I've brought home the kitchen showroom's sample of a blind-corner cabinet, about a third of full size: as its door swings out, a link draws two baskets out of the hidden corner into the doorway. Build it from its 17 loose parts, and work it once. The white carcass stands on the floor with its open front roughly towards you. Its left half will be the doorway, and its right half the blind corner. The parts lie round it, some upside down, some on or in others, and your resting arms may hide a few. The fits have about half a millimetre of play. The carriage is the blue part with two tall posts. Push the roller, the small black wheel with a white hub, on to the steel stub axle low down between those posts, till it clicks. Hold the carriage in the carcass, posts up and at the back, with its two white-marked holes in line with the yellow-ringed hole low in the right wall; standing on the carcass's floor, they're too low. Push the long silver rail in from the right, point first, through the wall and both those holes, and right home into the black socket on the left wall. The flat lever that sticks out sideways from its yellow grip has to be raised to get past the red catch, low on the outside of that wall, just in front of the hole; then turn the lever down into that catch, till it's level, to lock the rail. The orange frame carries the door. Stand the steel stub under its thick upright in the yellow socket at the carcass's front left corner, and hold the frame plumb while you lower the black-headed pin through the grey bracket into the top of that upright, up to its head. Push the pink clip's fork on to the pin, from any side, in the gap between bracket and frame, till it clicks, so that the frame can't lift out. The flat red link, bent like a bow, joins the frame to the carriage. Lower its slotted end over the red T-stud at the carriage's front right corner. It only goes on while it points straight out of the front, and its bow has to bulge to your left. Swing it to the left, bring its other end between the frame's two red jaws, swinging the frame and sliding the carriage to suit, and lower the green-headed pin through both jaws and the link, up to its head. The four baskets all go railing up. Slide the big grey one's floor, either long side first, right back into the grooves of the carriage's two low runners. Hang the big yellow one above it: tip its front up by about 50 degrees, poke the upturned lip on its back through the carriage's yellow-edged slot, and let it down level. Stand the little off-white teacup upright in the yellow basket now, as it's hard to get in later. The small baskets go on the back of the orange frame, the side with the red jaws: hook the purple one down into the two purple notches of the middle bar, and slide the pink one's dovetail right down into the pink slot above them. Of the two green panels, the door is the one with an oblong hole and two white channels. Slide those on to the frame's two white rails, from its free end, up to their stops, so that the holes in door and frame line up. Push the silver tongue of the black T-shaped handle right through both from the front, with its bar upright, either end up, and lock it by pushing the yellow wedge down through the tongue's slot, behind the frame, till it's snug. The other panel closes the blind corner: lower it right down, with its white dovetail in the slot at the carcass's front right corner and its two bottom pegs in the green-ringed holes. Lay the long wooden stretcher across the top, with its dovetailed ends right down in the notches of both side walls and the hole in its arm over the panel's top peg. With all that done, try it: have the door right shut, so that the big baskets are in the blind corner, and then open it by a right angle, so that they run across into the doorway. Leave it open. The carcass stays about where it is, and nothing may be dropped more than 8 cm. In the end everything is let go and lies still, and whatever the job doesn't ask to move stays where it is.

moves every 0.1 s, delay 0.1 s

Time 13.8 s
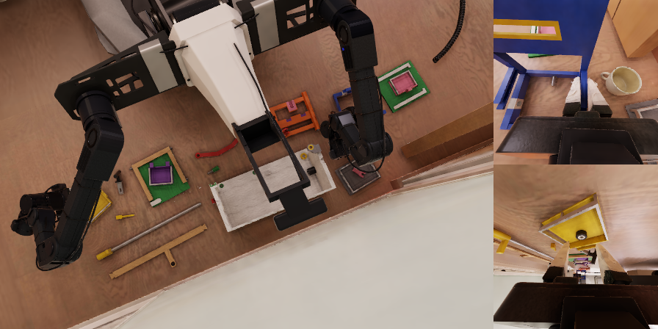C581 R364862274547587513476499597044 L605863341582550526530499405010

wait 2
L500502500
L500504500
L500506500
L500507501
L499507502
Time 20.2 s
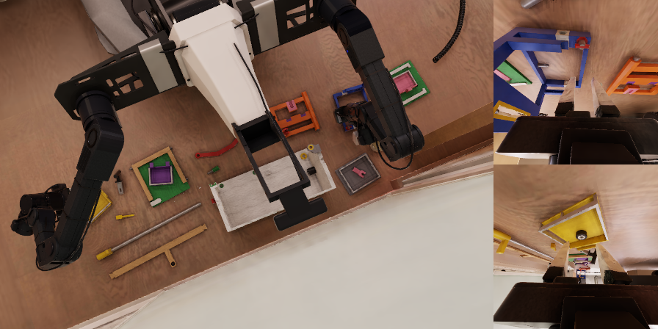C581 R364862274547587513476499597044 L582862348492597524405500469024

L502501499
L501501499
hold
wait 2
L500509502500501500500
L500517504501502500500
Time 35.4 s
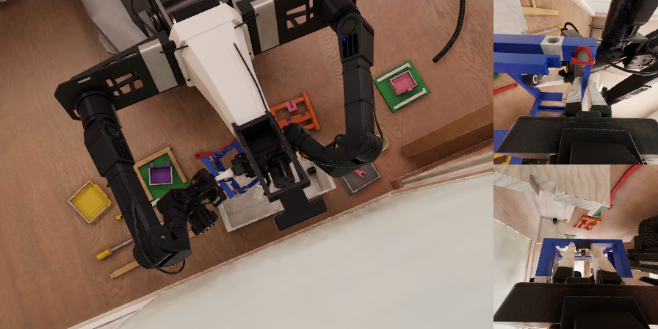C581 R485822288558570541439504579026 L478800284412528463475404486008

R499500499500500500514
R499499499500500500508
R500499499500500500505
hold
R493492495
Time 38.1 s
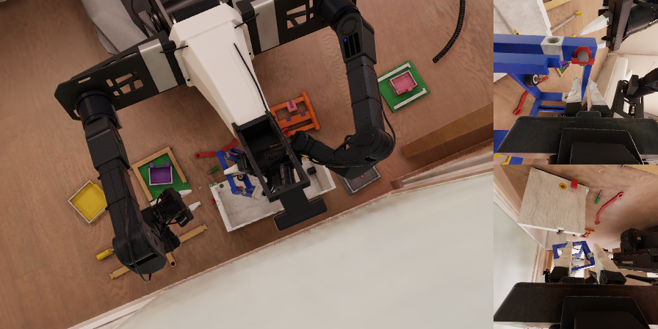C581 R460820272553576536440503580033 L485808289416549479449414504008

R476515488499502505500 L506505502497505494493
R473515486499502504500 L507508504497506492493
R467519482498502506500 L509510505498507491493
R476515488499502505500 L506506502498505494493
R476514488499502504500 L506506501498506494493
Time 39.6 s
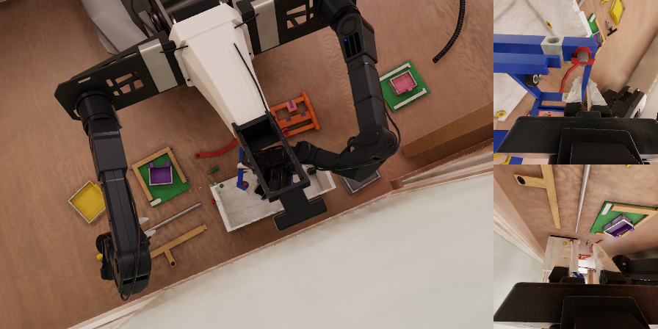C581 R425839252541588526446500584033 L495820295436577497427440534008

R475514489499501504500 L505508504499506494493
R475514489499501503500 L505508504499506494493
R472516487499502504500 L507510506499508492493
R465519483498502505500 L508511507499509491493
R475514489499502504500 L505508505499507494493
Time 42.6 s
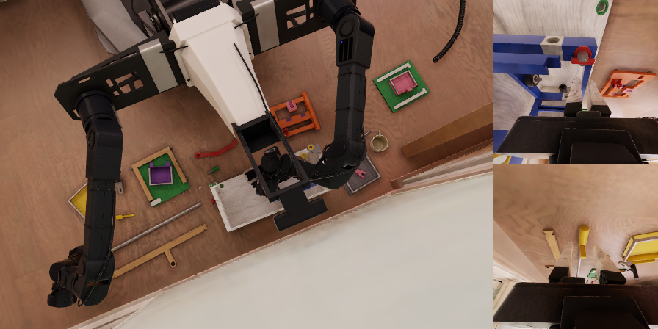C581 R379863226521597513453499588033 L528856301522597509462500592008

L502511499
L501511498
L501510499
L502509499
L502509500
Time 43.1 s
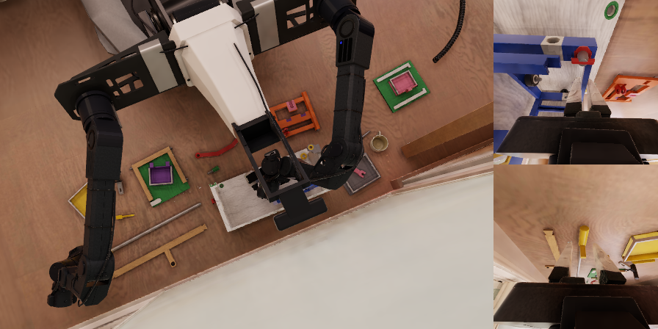C581 R379863226521597513453499588033 L528860299522597509462500592008

L502508499
L501507500
L501505501
L500503502
L500502501
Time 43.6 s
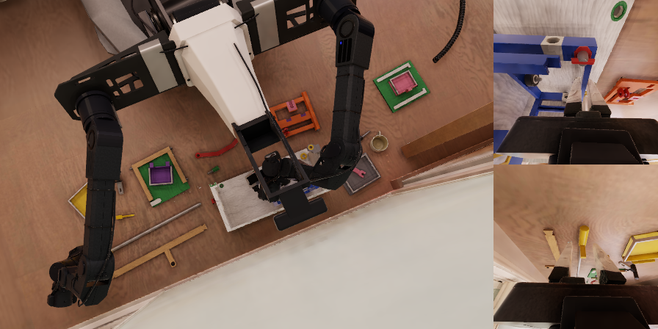C581 R379863226521597513453499588033 L529862299522597509462500592008

hold
hold
L501501502
L501501502
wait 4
L501502499
L502505498
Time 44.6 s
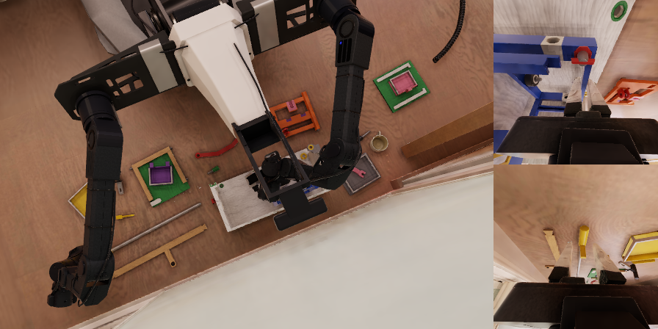C581 R379863226521597513453499588033 L529863299522597509462500592008

L502505498
L502506497
L501506496
L500506496
L500503498
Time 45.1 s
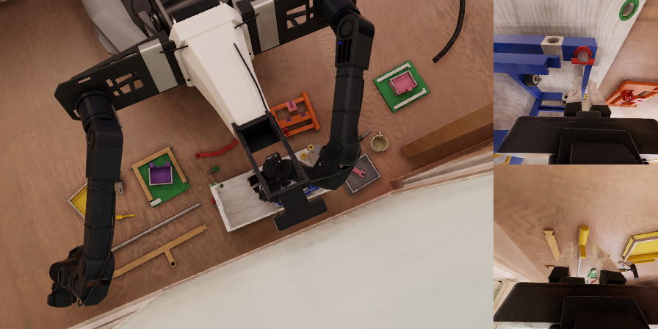C581 R379863226521597513453499588033 L530865298523597509462500592008

hold
hold
hold
R501508501
R501515502
R501518504
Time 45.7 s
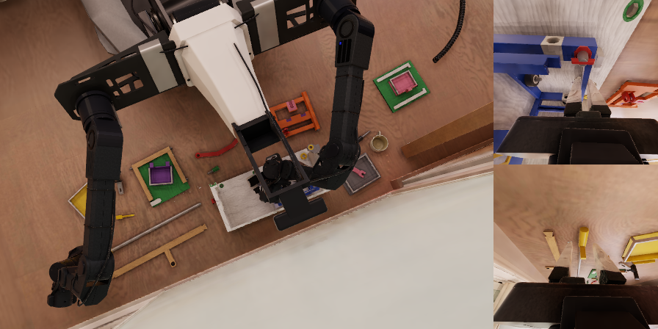C581 R378864226520597512454498589033 L530866297523597509462500592008

R503517504
R503513503
R502509501
R502507501
R502508501
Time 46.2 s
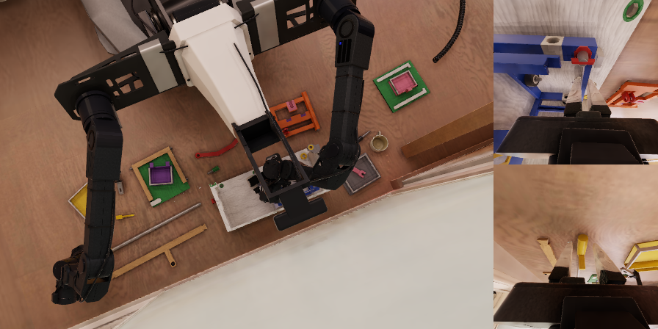C581 R378869227520597513454498589033 L530866297523597509462500592008

R503509502
R504509502
R503507502
R502504500
R502502500
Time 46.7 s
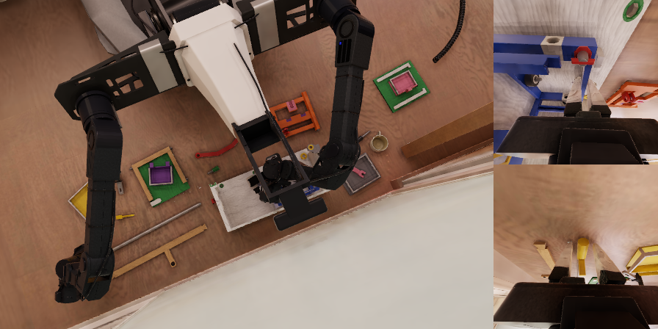C581 R379872228520597513454498589033 L530866297523597509462500592008

R502501500499500500473
R502501500499500500473
R502501501500500500485
R502501501500500500490
R502501500500500500490
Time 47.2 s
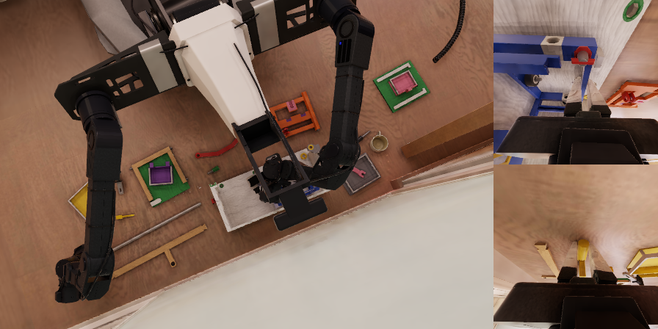C581 R379872227520597512454499589017 L530866297523597509462500592008

R502500500500500500490
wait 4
R503487500
R505473501
R510476500499502499490
R513485497498503499490
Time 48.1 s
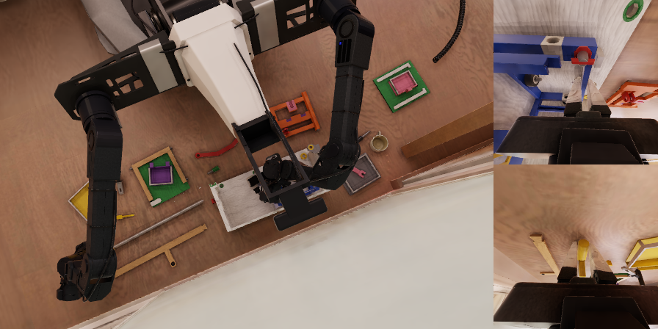C581 R381869230521597513455497589018 L530866297523597509462500592008

R512493500499504499490
R510495502500504500490
R509497501
R507496500499501500490
R505496499499502500490
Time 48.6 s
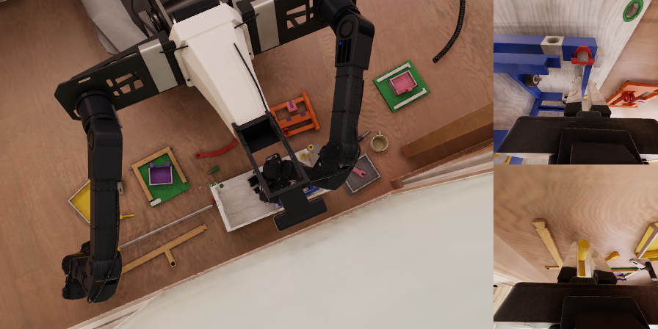C581 R387866230523597511460499591018 L530866297523597509462500592008

R504496500
R505497500499502500490
R504497499
R501497499
R499497497
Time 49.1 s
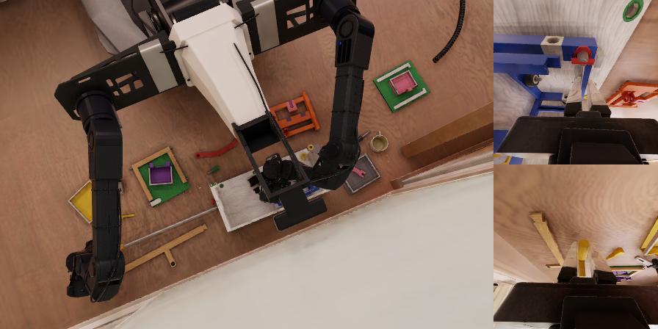C581 R390866232523597510462499593018 L530866297523597509462500592008

R498498497
R497498497
R497498497
R497498497
R498498498
R499498498
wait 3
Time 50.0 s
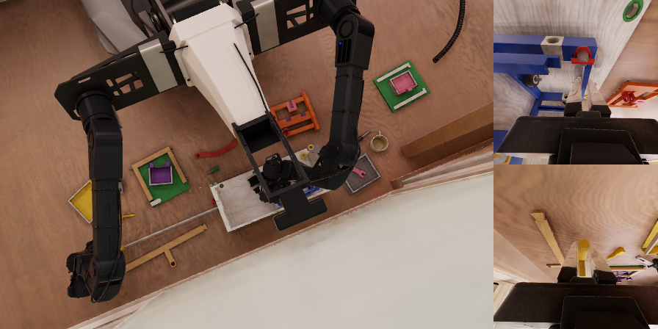C581 R390866231523597510462499592018 L530866297523597509462500592008

hold
R502499501
R504498502
R505497502500501500490
R506497502
R504498501
R502500501
hold
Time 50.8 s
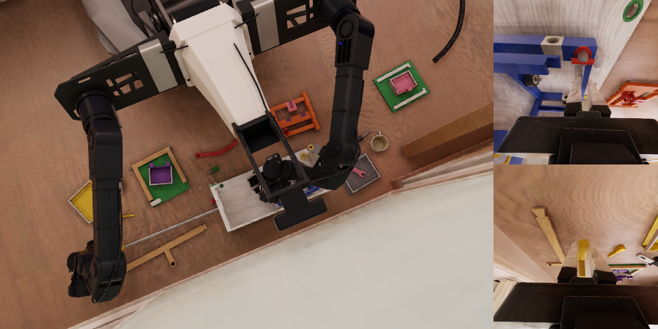C581 R391864231523597509463500593018 L530866297523597509462500592008

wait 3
R501500501
R501500501500501499490
R503500501
R504500502
R506500503
R507499502
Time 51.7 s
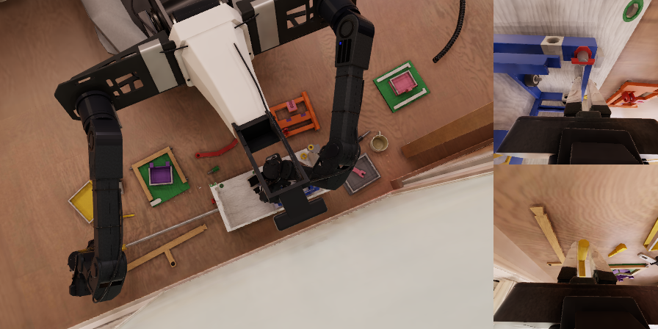C581 R392865232523597509464500593018 L530866297523597509462500592008

R507499501
R507499501
R507499501
R507499501
R505499500
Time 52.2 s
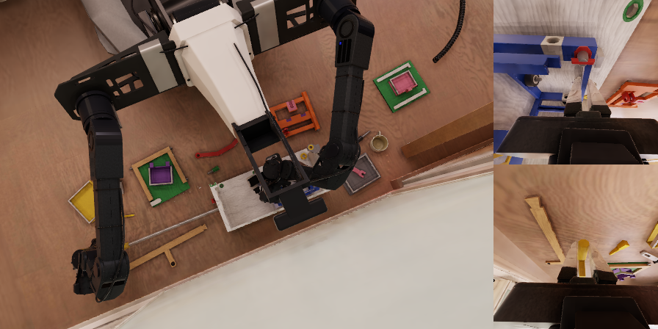C581 R395864233523597509463500593018 L530866297523597509462500592008

R503499499
R502499499
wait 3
R512500504
R523500508
R531500512
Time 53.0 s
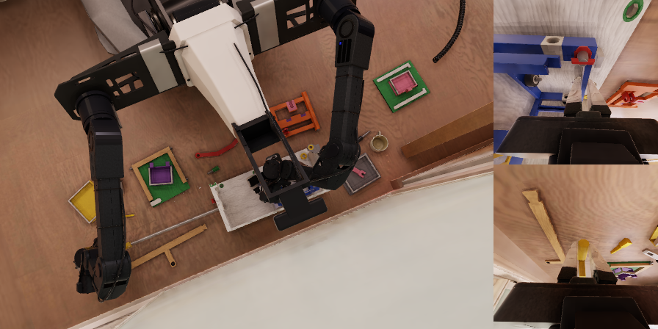C581 R397865234523597509464500593018 L530866297523597509462500592008

R532499511
R530499511
R530499512
R530500512
R530500512
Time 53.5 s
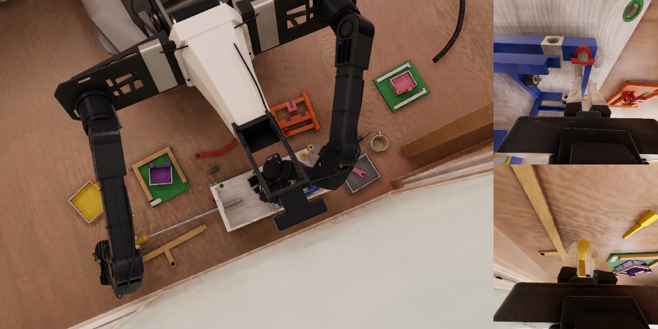C581 R412865240523597509464500593018 L530866297523597509462500592008

R519499507
R516499506
R516500507
R517500507
R513500504
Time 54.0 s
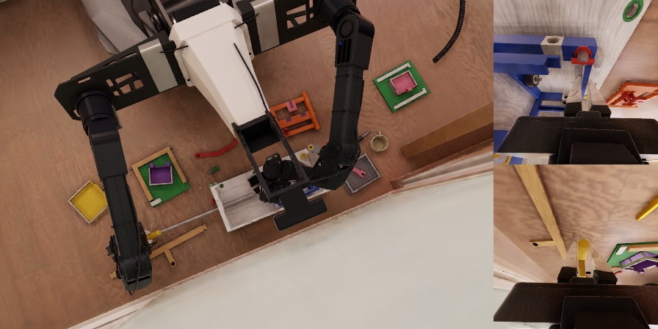C581 R422865244524597509464500593018 L530866297523597509462500592008

R509500503
R507500503
R509500503
R508500503
R507500502
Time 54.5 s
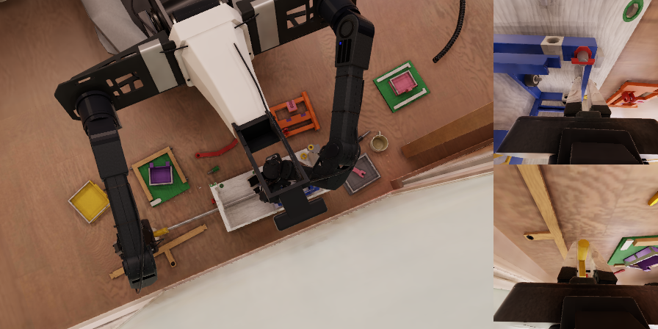C581 R426865246524597509464500593018 L530866297523597509462500592008

R507500502
R507500502
R505500502
R502501501
hold
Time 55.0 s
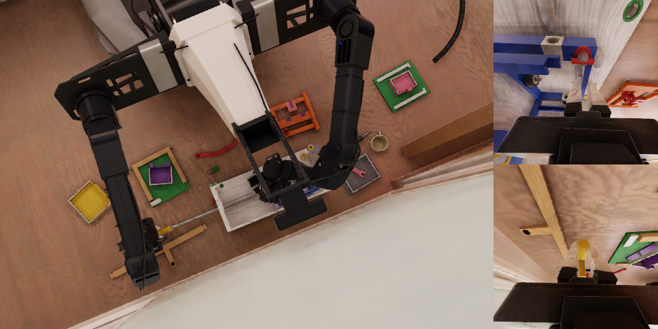C581 R429865247524597509464500593018 L530866297523597509462500592008

hold
hold
L500501501
L499502501499500499493
hold
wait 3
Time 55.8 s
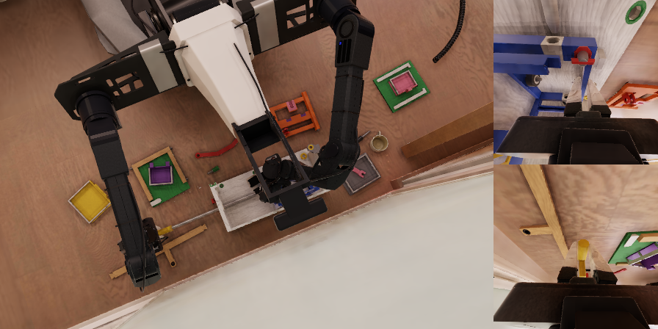C581 R429865247524597509464500593018 L530866297523597508461502592008

R503498500
R505497501
R506497502
R507498502
R507498502
R507499503
R508499503
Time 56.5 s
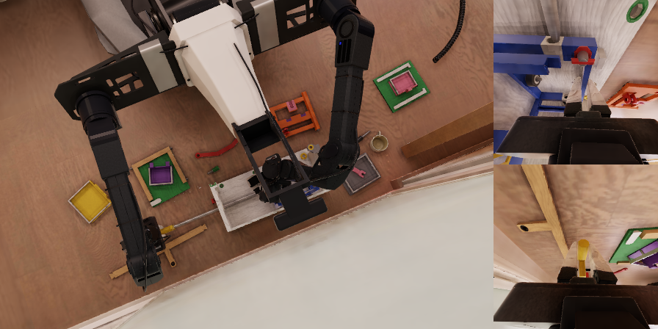C581 R431865248523597509464500593018 L530866297524597508462502592008

R510499503
R510499502
R511498502
R512498503
R511498502
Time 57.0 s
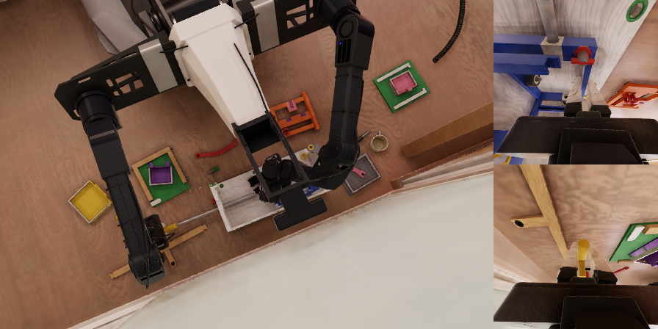C581 R434865249522597509464499593018 L530866297524597508462502592008

R510499501
R509499501
R509499501
R509498501
R509498501
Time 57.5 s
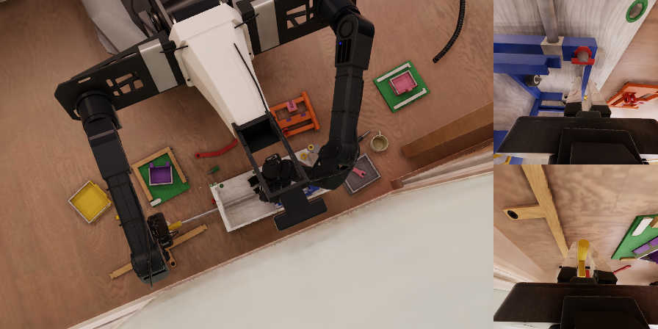C581 R438865251523597510464499593018 L530866297524597508462502592008

R508498501
R508499501
R509499501
R508499501
R508498501
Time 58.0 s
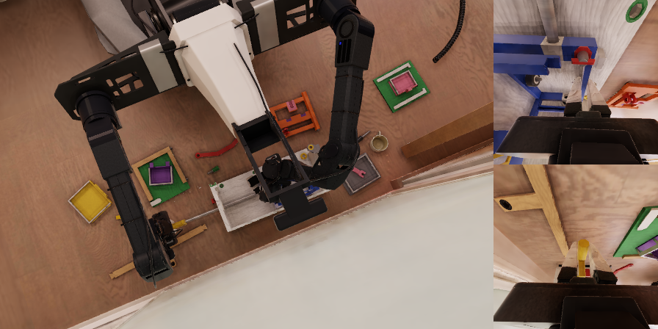C581 R441865252523597510463500593018 L530866297524597508462502592008

R509498501
R509498500
R508499500
R508499501
R508498501
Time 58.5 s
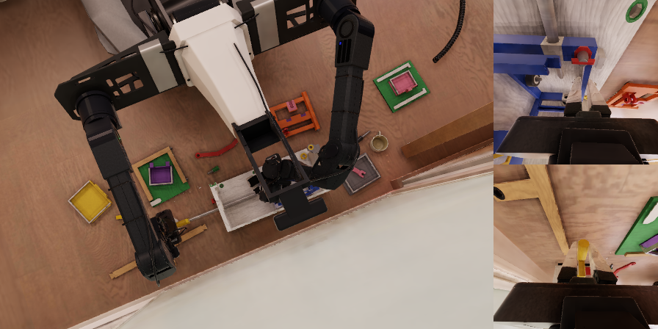C581 R444865253523597510463500593018 L530866297524597508462502592008

R508498501
R508499501
R508499501
R508499500
R508498501
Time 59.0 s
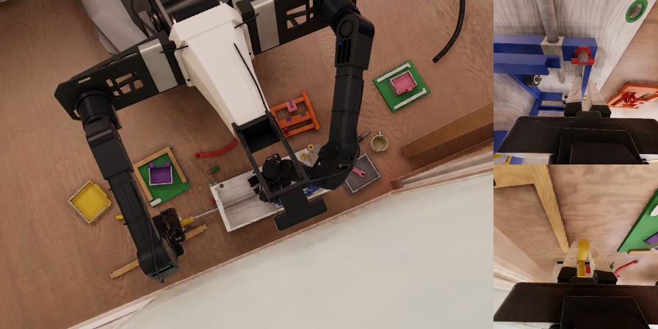C581 R447865255523597510463500593018 L530866297524597508462502592008

R507498501
R508499500
R509499500
R508499501
R508499500
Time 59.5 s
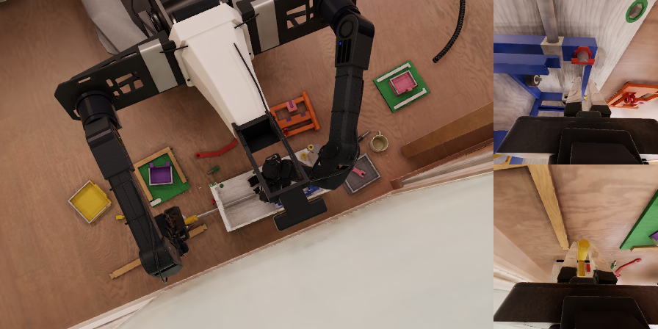C581 R450865256523597510463499593018 L530866297524597508462502592008

R508499501
R508499501
R507499501
R507499501
R507499501
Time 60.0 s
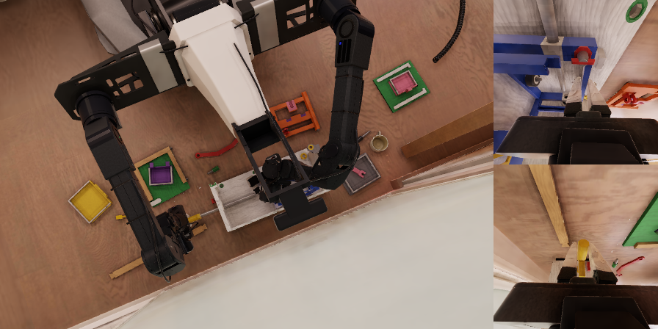C581 R453865257523597510463500593018 L530866297524597508462502592008

R508499502
R508499502
R507499502
R507499502
R507500503
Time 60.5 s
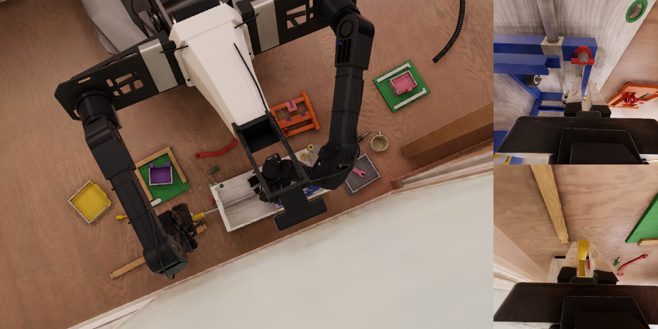C581 R456865258523597509463500593018 L530866297524597508462502592008

R507500503
R508500503
R509500503
R509500503
R508500503
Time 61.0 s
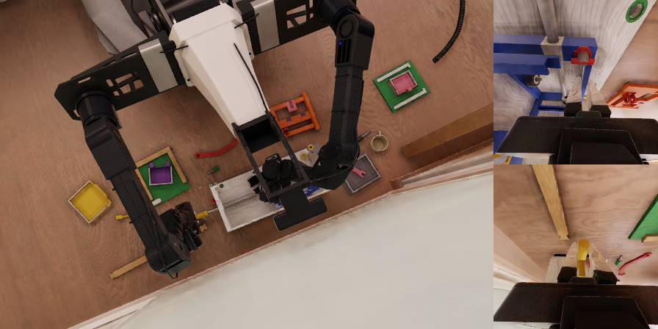C581 R459865259523597509463500593018 L530866297524597508462502592008

R508500503
R508500503
R508500503
R509500503
R509499503
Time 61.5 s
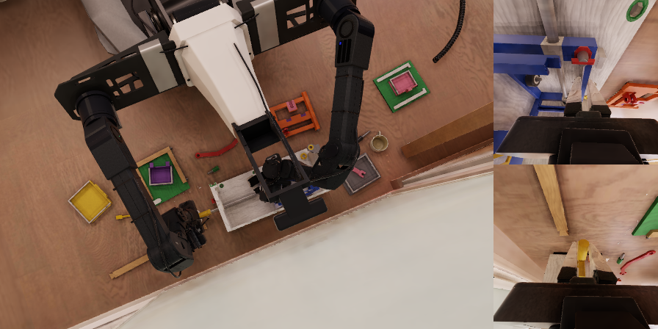C581 R461865260522597509463500593018 L530866297524597508462502592008

R511499504
R512499505
R513499505
R511499504
R510500504
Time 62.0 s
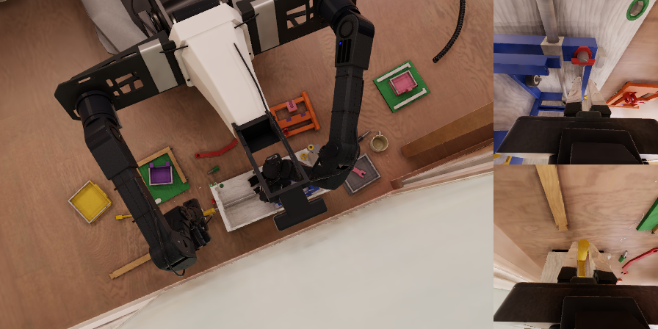C581 R464865261522597509463500593018 L530866297524597508462502592008

R510500504
R510499504
R510499504
R511499504
R513499505
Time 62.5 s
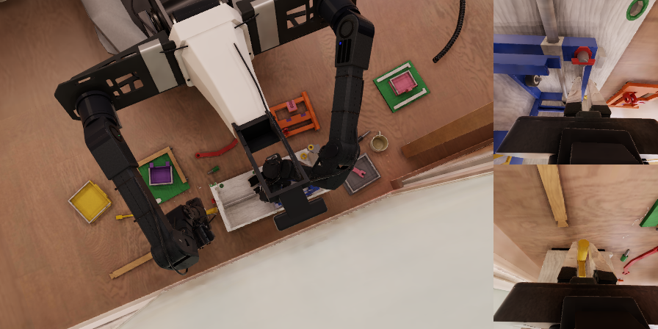C581 R466865262521597508463500593018 L530866297524597508462501592008

R515499506
R500500500500500500490
hold
hold
hold
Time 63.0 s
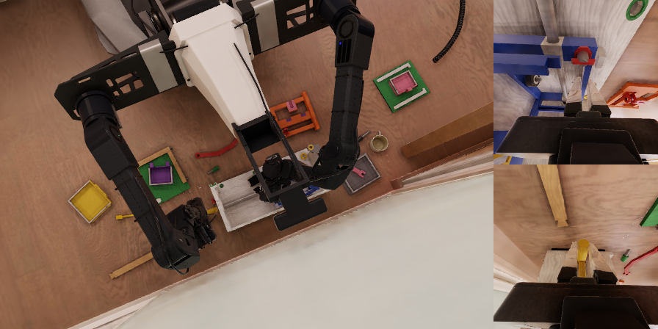C581 R467865262520598508463500593018 L530866297524597508462501592008

hold
R499499499 L500498500
R497498497501500497490 L500496499
R496498497501500497490 L501495498
R497499497 L502496499
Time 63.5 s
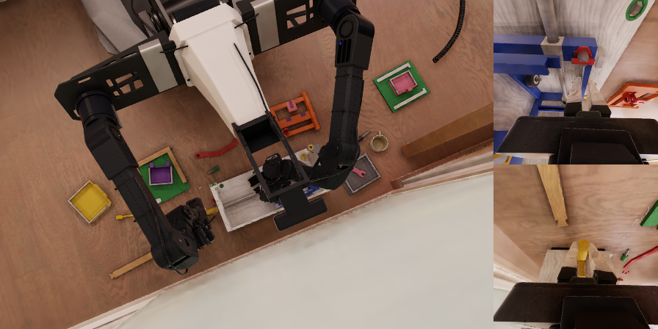C581 R467865262523597509463500593018 L530866297524597508462501592008

R498499498 L502497500
R499499499 L502497499
R499499499 L502497499
R499499498 L502497499
R499499498 L502498499
L502498499
L502498499
R499499498 L501498499
R500499498 L501499499
R500499498
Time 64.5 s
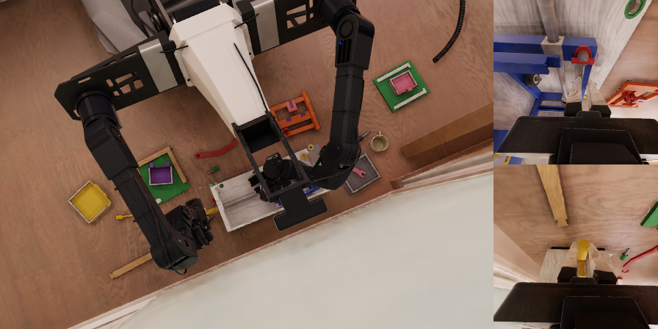C581 R467865262524597509463500593018 L530865298523597509462501592008

R502499499
R505499501
R506499501
R507499501
R500500500
R500500500
hold
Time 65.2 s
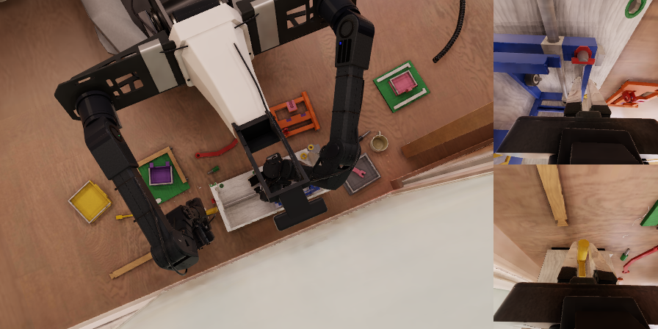C581 R467865262523597509463500593018 L530865298524597509462501592008

R502500501
R502500501
R500500500 L500502499
R498501499 L500504499
R497501499 L500504500
R497501499 L500506501
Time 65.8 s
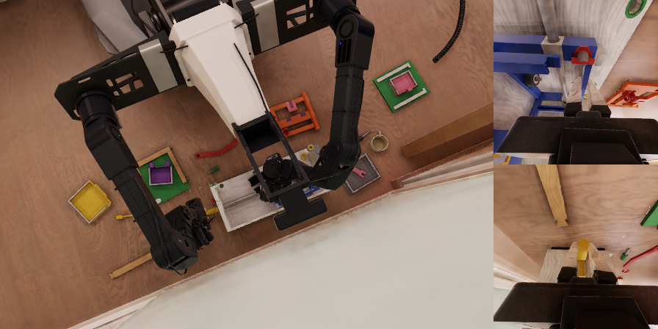C581 R467865262524597510463500593018 L531865297524597509462501592008

R497501499 L500508502
R497501499 L500507502
R498501499 L500506502
R498501499 L500505502
L499505502
L499505502
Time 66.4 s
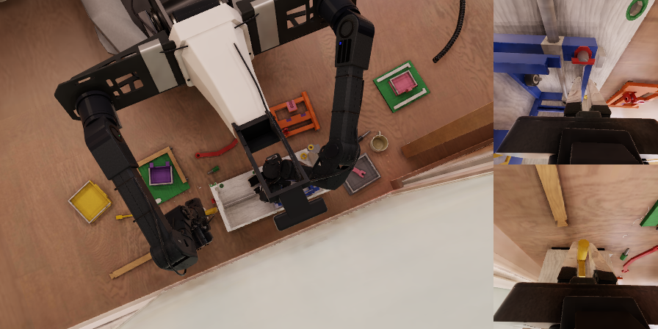C581 R466865262524597510463500593018 L530866297524597508462501592008

L499505502
L499503502
L499502501
L499502501
L499502501
L500502501
R503501502 L500502501
R505502504501500500490 L500502501
R505502505 L500502501
R506502504 L500502501
